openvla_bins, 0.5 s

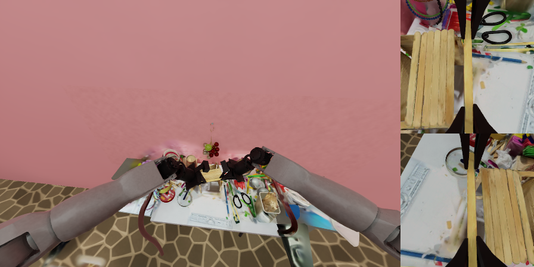R 108 216 679, -67 57 48, -19 -75 64, 8. L 16 225 665, 67 45 59, 17 69 -71, 8. Base. Camera 755, 0 -76 -65

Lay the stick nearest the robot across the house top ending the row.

115 104 153 152 128 130 12 115 105 155 151 129 128 13 128 128 128
